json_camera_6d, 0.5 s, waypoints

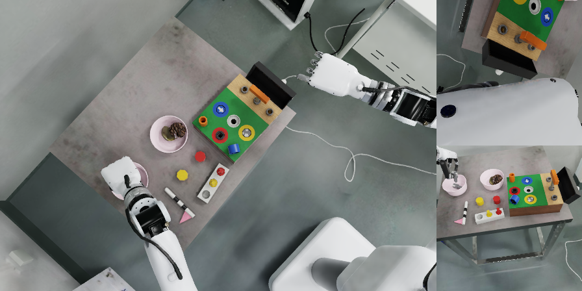R 230 -173 828, -45 1 89, -85 -33 -42, 29, tips -39 125 190, -45 172 208, -50 121 152, -70 125 143, -91 131 136. L -234 87 880, 3 12 99, -59 -80 11, 23, tips 22 99 201, 22 158 213, 33 118 159, 55 122 155, 77 127 151. Camera 1001, 0 -16 -99
{"right": {"position": [0.230, -0.173, 0.828], "rotation": [-0.290, 0.944, -0.156, -0.846, -0.329, -0.419], "gripper": 0.029, "thumb": [-0.039, 0.125, 0.190], "index": [-0.045, 0.172, 0.208], "middle": [-0.050, 0.121, 0.152], "ring": [-0.070, 0.125, 0.143], "little": [-0.091, 0.131, 0.136]}, "left": {"position": [-0.234, 0.087, 0.880], "rotation": [-0.806, 0.591, -0.048, -0.592, -0.798, 0.111], "gripper": 0.023, "thumb": [0.022, 0.099, 0.201], "index": [0.022, 0.158, 0.213], "middle": [0.033, 0.118, 0.159], "ring": [0.055, 0.122, 0.155], "little": [0.077, 0.127, 0.151]}}

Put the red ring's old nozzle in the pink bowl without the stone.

{"right": {"position": [0.229, -0.173, 0.828], "rotation": [-0.289, 0.944, -0.158, -0.847, -0.329, -0.418], "gripper": 0.033, "thumb": [-0.039, 0.126, 0.189], "index": [-0.045, 0.171, 0.208], "middle": [-0.050, 0.121, 0.152], "ring": [-0.070, 0.125, 0.143], "little": [-0.091, 0.131, 0.136]}, "left": {"position": [-0.283, 0.114, 0.886], "rotation": [-0.729, 0.676, -0.107, -0.685, -0.719, 0.118], "gripper": 0.000, "thumb": [0.022, 0.099, 0.201], "index": [0.022, 0.158, 0.213], "middle": [0.033, 0.118, 0.159], "ring": [0.055, 0.122, 0.155], "little": [0.077, 0.127, 0.151]}}
